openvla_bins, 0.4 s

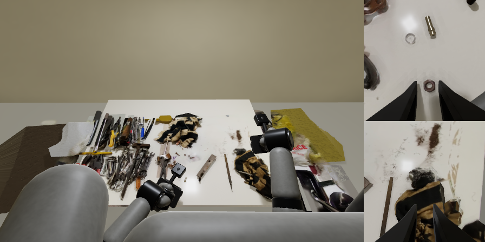R 299 99 737, -7 21 98, 99 -10 9, 18. L -31 288 726, 27 35 90, 83 39 -40, 25. Base. Camera 738, 0 -70 -71

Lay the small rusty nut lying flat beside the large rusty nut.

128 128 128 128 128 128 55 130 124 126 129 128 128 75 128 128 128
